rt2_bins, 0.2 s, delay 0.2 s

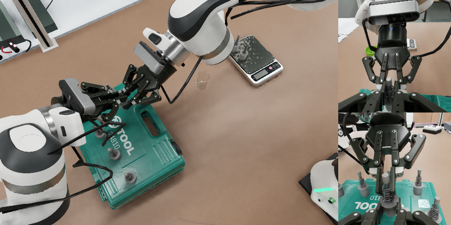R 497 -67 178, -6 88 -47, 100 7 -1, 26. L 495 -59 219, 6 -89 -46, -100 -7 0, 16. Camera 152 15 810, 36 -24 -90, -53 -85 1

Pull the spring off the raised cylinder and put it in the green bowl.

0 128 128 128 128 128 128 255 128 129 135 127 128 128 254
